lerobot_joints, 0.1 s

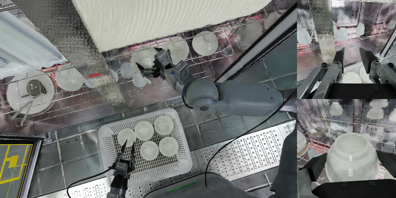R joints 15 49 -47 112 104 -25 50, 625 -2 587, 82 36 -45, 40 -92 -1, 95. L joints 118 -70 -48 -136 -23 8 27, 330 168 423, 84 -49 -25, -49 -87 7, 31. Camera 296 95 1318, 21 -7 -98, -32 -95 0
{"right_j1.pos": 15.5, "right_j2.pos": 48.5, "right_j3.pos": -46.8, "right_j4.pos": 111.9, "right_j5.pos": 103.7, "right_j6.pos": -24.6, "right_j7.pos": 50.0, "right_grip.pos": 94, "left_j1.pos": 117.6, "left_j2.pos": -70.1, "left_j3.pos": -48.4, "left_j4.pos": -136.4, "left_j5.pos": -23.4, "left_j6.pos": 7.8, "left_j7.pos": 27.4, "left_grip.pos": 30}

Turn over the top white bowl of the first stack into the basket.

{"right_j1.pos": 16.3, "right_j2.pos": 44.4, "right_j3.pos": -47.2, "right_j4.pos": 118.1, "right_j5.pos": 107.3, "right_j6.pos": -21.2, "right_j7.pos": 51.6, "right_grip.pos": 54, "left_j1.pos": 115.6, "left_j2.pos": -70.4, "left_j3.pos": -45.1, "left_j4.pos": -135.8, "left_j5.pos": -21.9, "left_j6.pos": 6.1, "left_j7.pos": 27.1, "left_grip.pos": 30}
